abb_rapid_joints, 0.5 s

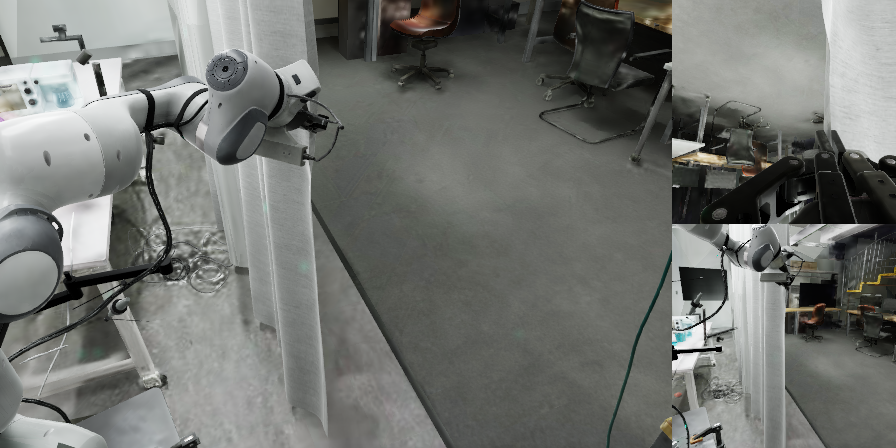R joints 48 2 -23 -106 15 157 -19, 670 323 542, 65 41 -64, -54 84 0, 3. Camera 201 -496 1027, 42 66 -62, 84 -54 0
MoveAbsJ [48.2,1.9,-23.2,-105.8,15.5,157.1,-18.8], vmax, fine, tool0;
g_MoveTo 3.3;

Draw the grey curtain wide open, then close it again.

MoveAbsJ [48.2,1.9,-23.4,-105.5,14.9,156.3,-18.1], vmax, fine, tool0;
g_MoveTo 0.4;
